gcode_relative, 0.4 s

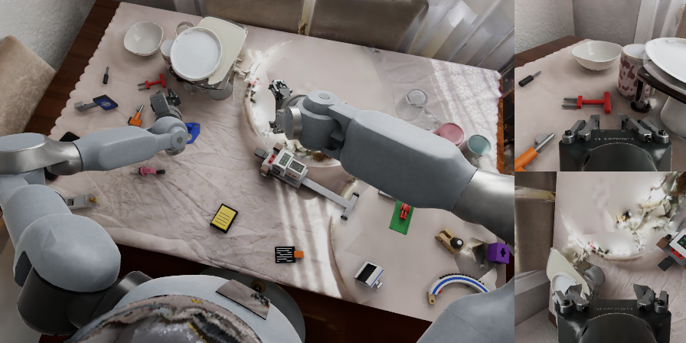R 522 169 264, 39 48 -78, -70 -40 -60, 81. L 535 575 33, 61 61 -50, 72 -70 3, 27. Camera 100 -12 1011, 31 16 -94, 46 -89 0

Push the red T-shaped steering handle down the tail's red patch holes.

T1 G91 G1 X0.0 Y0.0 Z0.0 A0.0 B0.0 C0.0 S80.6
T2 G91 G1 X7.0 Y6.5 Z-5.1 A0.0 B0.0 C0.0 S27.1
